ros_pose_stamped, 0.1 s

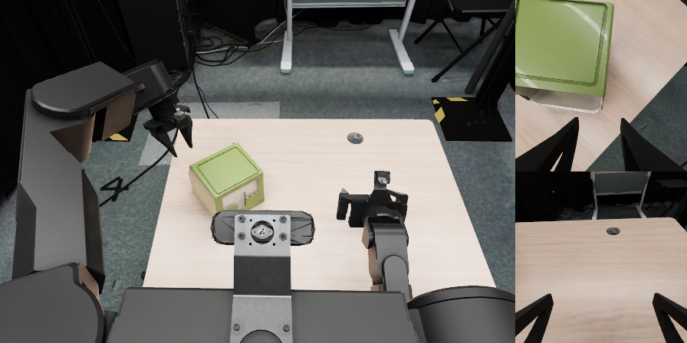R 443 -222 125, 92 2 -39, 1 -100 -3, 99. L 545 215 164, -33 -32 -89, -67 74 -2, 41. Camera -94 -10 846, 64 4 -77, 3 -100 -3
right_pose: {position: {x: 0.4427, y: -0.2218, z: 0.1248}, orientation: {x: -0.834, y: 0.005, z: -0.551, w: 0.014}}
right_gripper: {position: 0.0993}
left_pose: {position: {x: 0.5454, y: 0.2150, z: 0.1640}, orientation: {x: 0.348, y: -0.907, z: 0.092, w: 0.217}}
left_gripper: {position: 0.0413}

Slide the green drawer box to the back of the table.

right_pose: {position: {x: 0.4426, y: -0.2218, z: 0.1247}, orientation: {x: -0.834, y: 0.005, z: -0.551, w: 0.014}}
left_pose: {position: {x: 0.5505, y: 0.2139, z: 0.1633}, orientation: {x: 0.302, y: -0.930, z: 0.070, w: 0.200}}
left_gripper: {position: 0.0389}
